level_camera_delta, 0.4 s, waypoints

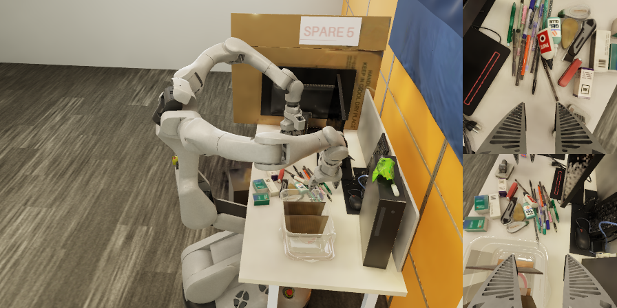R 376 1060 1306, 6 90 43, 99 -9 5, 94. L 300 1145 1714, 2 99 -11, -93 -2 -37, 57. Base. Camera 1245, 0 56 83, 100 0 0

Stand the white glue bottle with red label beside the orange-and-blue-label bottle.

R500500500500500500501 L507505468470490492501 B500500500
